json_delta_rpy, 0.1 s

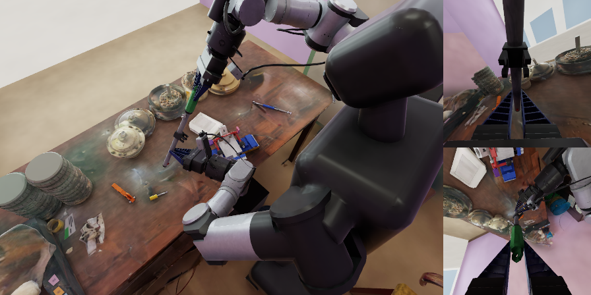R 465 67 389, 12 49 -87, -85 51 17, 27. L 491 185 171, 95 30 0, 27 -86 -43, 18. Camera 49 386 910, 37 -39 -85, -72 -69 0

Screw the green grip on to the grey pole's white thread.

{"right": {"position": {"x": 0.3, "y": -0.3, "z": -0.2}, "rotation": {"roll": 0.9, "pitch": 4.6, "yaw": -8.5}, "grip": 0.00}, "left": {"position": {"x": 0.0, "y": 0.2, "z": 0.4}, "grip": 0.00}}
